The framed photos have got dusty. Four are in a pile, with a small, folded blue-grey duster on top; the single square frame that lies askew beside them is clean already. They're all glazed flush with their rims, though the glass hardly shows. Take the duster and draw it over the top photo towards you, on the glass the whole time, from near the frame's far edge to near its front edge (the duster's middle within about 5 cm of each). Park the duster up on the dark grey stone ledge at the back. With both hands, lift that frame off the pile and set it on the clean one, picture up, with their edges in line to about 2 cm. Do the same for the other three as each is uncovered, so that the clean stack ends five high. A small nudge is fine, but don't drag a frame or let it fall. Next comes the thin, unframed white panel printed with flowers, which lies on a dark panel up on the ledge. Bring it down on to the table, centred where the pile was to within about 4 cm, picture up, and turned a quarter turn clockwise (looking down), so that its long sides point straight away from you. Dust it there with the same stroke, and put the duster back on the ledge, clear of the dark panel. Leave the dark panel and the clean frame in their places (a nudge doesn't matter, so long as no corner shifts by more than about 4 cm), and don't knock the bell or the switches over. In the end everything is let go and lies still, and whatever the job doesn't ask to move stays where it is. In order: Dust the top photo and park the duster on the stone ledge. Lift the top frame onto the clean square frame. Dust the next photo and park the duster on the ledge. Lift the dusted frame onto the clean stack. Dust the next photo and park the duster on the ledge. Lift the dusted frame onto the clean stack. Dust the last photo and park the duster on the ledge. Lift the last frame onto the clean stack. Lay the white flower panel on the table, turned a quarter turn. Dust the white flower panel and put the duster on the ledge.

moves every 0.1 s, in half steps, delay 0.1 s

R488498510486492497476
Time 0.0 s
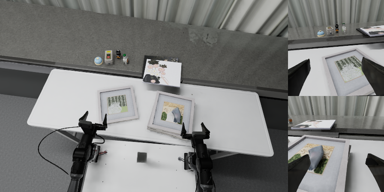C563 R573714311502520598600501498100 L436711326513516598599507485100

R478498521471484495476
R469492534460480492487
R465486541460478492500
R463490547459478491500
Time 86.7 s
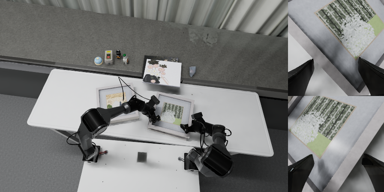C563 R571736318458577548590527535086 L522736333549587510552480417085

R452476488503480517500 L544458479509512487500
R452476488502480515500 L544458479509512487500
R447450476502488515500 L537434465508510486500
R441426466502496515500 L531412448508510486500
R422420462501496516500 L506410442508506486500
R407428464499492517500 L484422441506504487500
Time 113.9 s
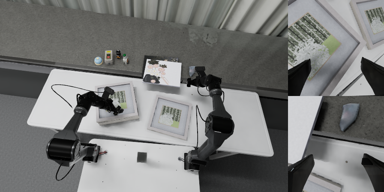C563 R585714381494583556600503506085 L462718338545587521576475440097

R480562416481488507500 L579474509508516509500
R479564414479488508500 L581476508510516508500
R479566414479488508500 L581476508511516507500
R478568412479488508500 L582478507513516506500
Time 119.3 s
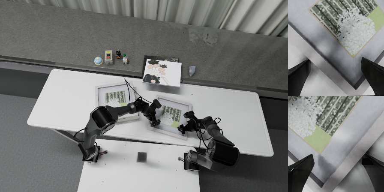C563 R570748316471592525592520534086 L521748331539592504549483414098

R466472498500492512500 L549448483508506483500
R468458501503494512500 L549430483513508483500
R468448501506492513500 L549420483514508481500
R469444503507492512500 L549416481516510480500
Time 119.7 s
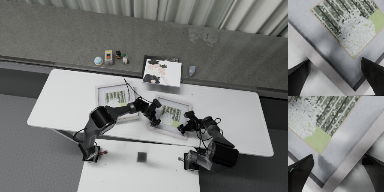C563 R569747316470592526592521533086 L521747331539592505551483415098

R471456502505490511500 L549430481514512481500
R471468502504490510500 L551444480511512484500
R472476501502490511500 L551454480511512484500
R472478501502490511500 L551456480509512485500
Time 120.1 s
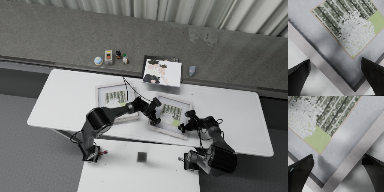C563 R569742316469591528592521533086 L521741332540591508551485415098

R472478501504490510500 L551456480511512484500
R472478504503490508500 L550456482511512484500
R472478504503490508500 L550456482511512484500
R472480504503490508500 L550458482511512484500
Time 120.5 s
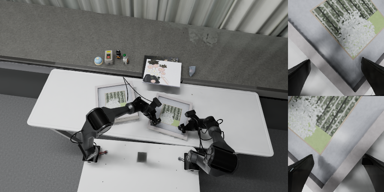C563 R569742316469591528592521533086 L521741331540591508551485415098

R472478504504490510500 L550458482511512484500
R467448500504492510500 L547428473510512482500
R465416496506492510500 L543400463509512480500
R458392493507492512500 L538380455507512481500
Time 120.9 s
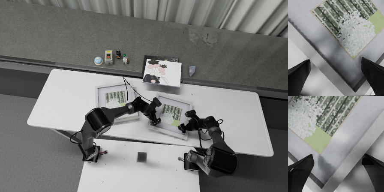C563 R569741316469591528592521533086 L521741331540591508551485416098

R453386489507492512500 L536374452507512481500
R437394490507490512500 L523386455505510482500
R425404493507490512500 L509398459505510482500
R406422505509488514500 L490422466507506484500
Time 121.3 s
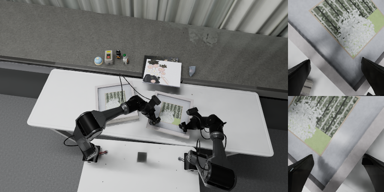C563 R566726314469590530592520534086 L518726327540591508553484416098

R393436513511488514500 L474442474507502484500
R388446521514488515500 L468456480508500483500
R386448529517490515500 L468466487507500481500
R385448542521492515500 L465472494507498484500
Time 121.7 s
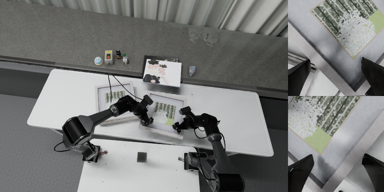C563 R554721312466591526589522540087 L505720325538592509557484419098

R386448551524494516500 L466478498507498484500
R384446556525492517500 L464482499505494485500
R382444560528492518500 L461486501503494486500
R381440566531490519500 L459488502501494487500
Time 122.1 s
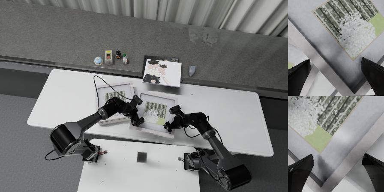C563 R541720313465591523587522544087 L492719325538592513562485423098

R378436570533490522500 L457490503501492487500
R375434572533488522500 L455492504500492488500
R375430572534486524500 L455496504498490489500
R372428571534486524500 L454498505496490490500
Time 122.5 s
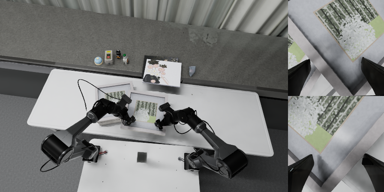C563 R528720317463590521584523550087 L479719326538591517569485429098

R371424572535484525500 L454500505495490489500
R368422572536484527500 L451502505494490490500
R395422559536488527500 L479502501494496490500
R395416562536488527500 L481502503494496490500
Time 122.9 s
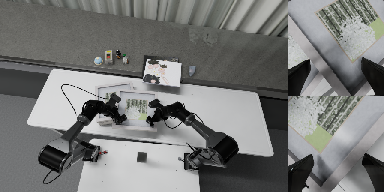C563 R515721323461590519579523557087 L466718328536591521575485436098

R388412566533484526500 L474504507493494488500
R400412559533488526500 L486504504491496486500
R398410555531486527500 L483506503490496488500
R393404558530484526500 L479508508489496486500
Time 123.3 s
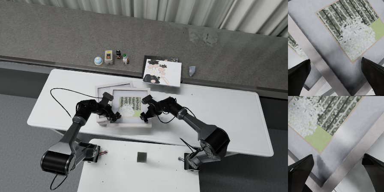C563 R507720329459590518576522562087 L457718330535590525580485442098

R404406551530486526500 L492508505489498486500
R401402553530484526500 L489510512490498485500
R395398555529482524500 L485512517488496481500
R407400544529486524500 L496512512487498482500
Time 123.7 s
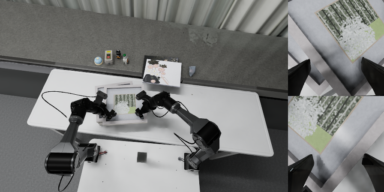C563 R499719336459590516571521567087 L449718333534590528584485448098

R404396546530484526500 L495510518489498483500
R401392549529482524500 L488506526491494482500
R411392539530484526500 L498504523493498481500
R409388539530482526500 L495504527493498481500
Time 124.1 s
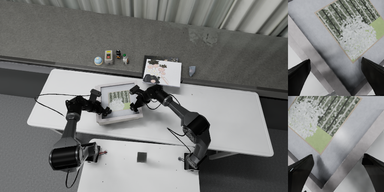C563 R490718344458590514567520571087 L442719337533590530587483454098

R418402531529484527500 L501514521492500484500
R419414530528486530500 L505522518491500489500
R432428517526490533500 L515530509491502494500
R442434509523494537500 L522536505491504496500
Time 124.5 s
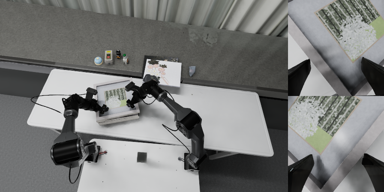C563 R485720349458590512563519576086 L437721340532590530589482458098

R445430506525496536500 L525538498490504495500
R448426507526498533500 L529540494489506493500
R447422505524498530500 L530536488486506490500
R450424503520498528500 L531532485484506489500
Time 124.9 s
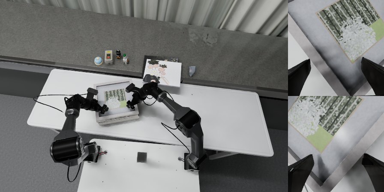C563 R485724350454588511561522576086 L436724342528591531590486459098

R455430500514498522500 L532528482478508488500
R461438498509498518500 L529524479475508487500
R478440509511500514500 L519522481479506492500
R493444519514504510500 L507522481481504496500
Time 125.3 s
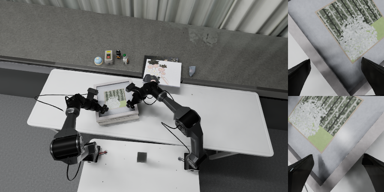C563 R484724350453588510560524576086 L436725342528591529590485459098

R505434523515504509500 L497512481483504496500
R516422525517504508500 L487502480483502496500
R515406524518504510500 L487492482485502495500
R512396523521504511500 L490484485487502494500
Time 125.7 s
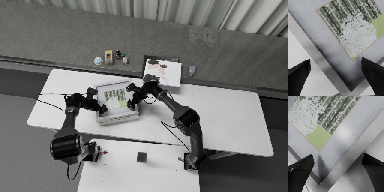C563 R486725350455589507561525576086 L434724341527592526590485459098

R503400519522504512500 L499470487494500490500
R498408515521504515500 L504460488499498484500
R495418515521504515500 L508454490504496481500
R495422515520504513500 L515450493508496476500
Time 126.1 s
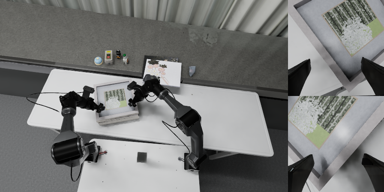C563 R488722351456589507560524576086 L432717340528591530590485460098

R492424514520504513500 L536456505508490471461
R493424516520504513500 L557464519509484466461
R494434513517504513500 L574482531503476460476
R494452513514502510500 L587498540498472459495
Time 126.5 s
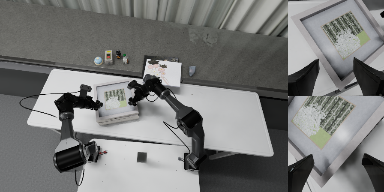C563 R488717352453588511560522577086 L436708341534585540591480463062

R523468521509510504490 L581512539494472461500
R550478530507516500490 L575518536493474467500
R574480538506522498494 L566518534492476469500
R584486539505524497500 L562518534491478470500
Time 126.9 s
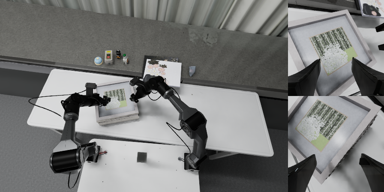C563 R491710355451585519564520575076 L448706346541578547591468474060

R585490537505524497500 L562520534491476470500
R582492536504524495500 L560522535491476470500
R583492535507524496500 L560522535491476470500
R583492535507524496500 L557522535489476471500
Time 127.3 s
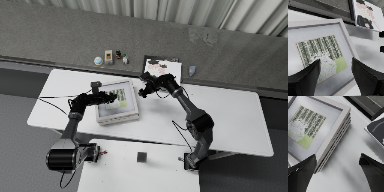C563 R505706361455585528573516566076 L457706351545572552589458483060

R583494535505524497500 L556522536490476473500
R583494535504524495500 L556522536490474473500
R586496535504524495500 L556522536491474475500
R585496534506524494500 L553522535491474475500
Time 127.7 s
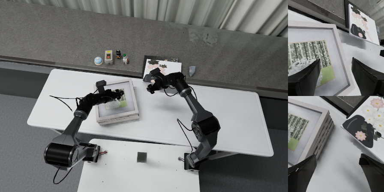C563 R518703366461584537581513556076 L467705356548567557584447492060

R587496533507524496500 L552522533492474477500
R587498533507526496500 L550520535492474477500
R586498535507526496500 L550520535493474478500
R586498535507526496500 L550520537493474478500
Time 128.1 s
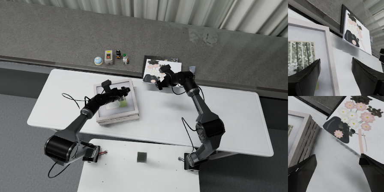C563 R532700371468583545589510545076 L476706360549561562577436502060

R588496534507524496500 L551516536494474480500
R588496534507524496500 L551510539497474481500
R590496533507524496500 L552508538499474479500
R590496533508526495500 L551510536500474481500
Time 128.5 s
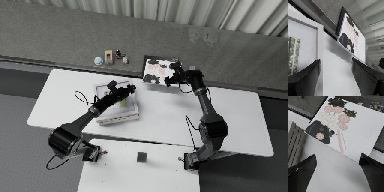C563 R546697375475582552594507533076 L485707363548557567568428513060

R590492533508526495500 L551510536502474480500
R591490535511526495500 L550510535503474482500
R591488535511526495500 L551508532504474481500
R592486537511524495500 L551508532505474482500
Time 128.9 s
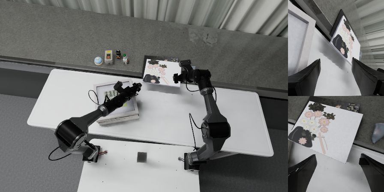C563 R560695379484580557598505520076 L494707367545552573557421521060

R593484536513524494500 L550508530505474482500
R593486536513524494500 L550508530507472481500
R593490536510526494500 L550508527507472481500
R593490536510526494500 L551510525510474482500
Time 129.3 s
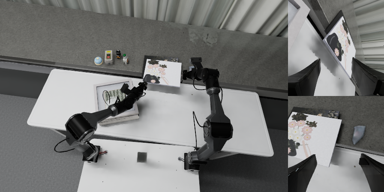C563 R572692382492578562600503509076 L503709370541547578545415527060

R596494536511526495500 L553512524510474482500
R591496535511524495500 L549510521513474483500
R580498533510520494500 L552516522513472480500
R563498529508516495500 L551518520515470479500
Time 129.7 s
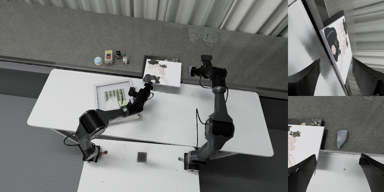C563 R587689386502574567600503493076 L513713372534541585529410532060

R548500524507512496500 L542512518514476481500
R532502520506506494500 L533510515515480486500
R521504518504504495500 L526506515516482488500
R513504518504502495500 L520502513515484490500
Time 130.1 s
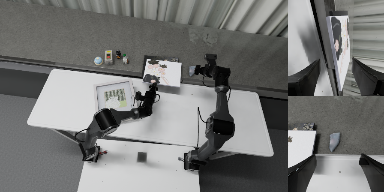C563 R593689387506573568599502488076 L521719374526536590513407534060

R512504516504502495500 L518500510514488491500
R512504516504502495500 L514494510515490493500
R512504516504502495500 L511486510515494498500
R510504512 L508484509516494499500
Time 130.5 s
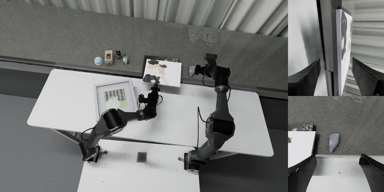C563 R593689388507573568599502488076 L524723375522534592505406534060

R507502507 L508486509514494500500
R504500502 L510488508515494498500
L510488508513494499500
L507482507514496500500
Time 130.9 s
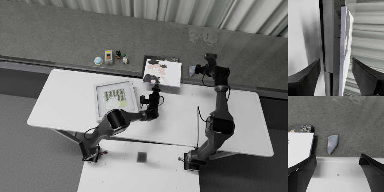C563 R594689389508572569599500487076 L525725375519532593501405533060

L503476508514500503500
L500472507514500503500
L500472507514502503500
L500472507515502505500
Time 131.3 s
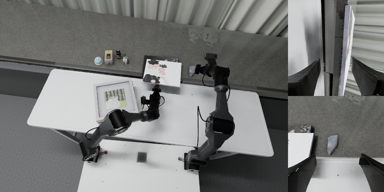C563 R594689389509572569599500487076 L526726375517532593499405533060

L499472506513502506500
L500476504512502504500
L502482503509502504500
L501488502507502503500
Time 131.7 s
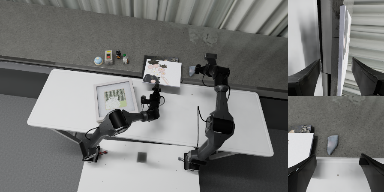C563 R594689389509572569599500487076 L526724376517528594499404529060

L500494500
hold
hold
hold
